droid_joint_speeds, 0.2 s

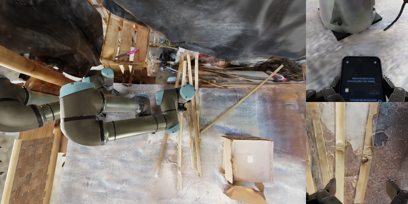R joints 12 -118 143 -116 -90 -76, 186 -429 109, 0 0 -100, 2 100 0, 88. L joints 41 -92 143 -109 -100 -13, 180 136 2, -48 28 -83, 53 85 -2, 76. Camera 36 -287 984, 15 4 -99, 6 -100 -3

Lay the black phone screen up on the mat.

[0.00, 0.01, 0.00, -0.01, -0.01, 0.01, 0.02, 0.00, 0.00, -0.01, 0.00, 0.00, 0.00, 0.52]
